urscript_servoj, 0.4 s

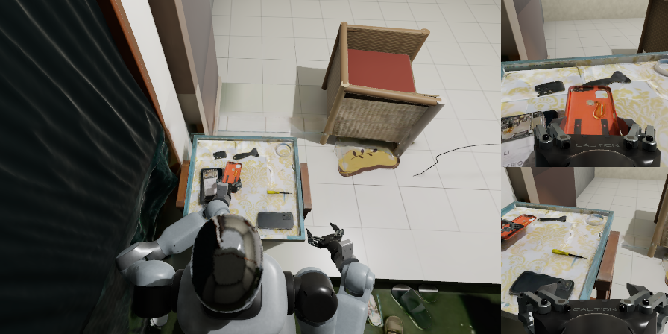R joints -108 81 73 136 13 -34 -47, 295 -315 169, 78 23 -58, 27 -96 -2, 101. L joints 36 -60 27 -100 -58 20 -49, 569 60 61, 83 -12 -54, -15 -99 0, 76. Camera -92 -42 1332, 49 1 -87, 2 -100 0
servoj([-1.8784, 1.4222, 1.2701, 2.3782, 0.2197, -0.5976, -0.8229]) # right
rq_move(0) # right
servoj([0.6326, -1.0418, 0.4664, -1.7533, -1.0185, 0.3495, -0.8553]) # left
rq_move(64) # left

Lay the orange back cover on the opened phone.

servoj([0.7171, -1.0451, 0.4038, -1.8022, -1.0318, 0.2919, -1.0373]) # left
rq_move(168) # left
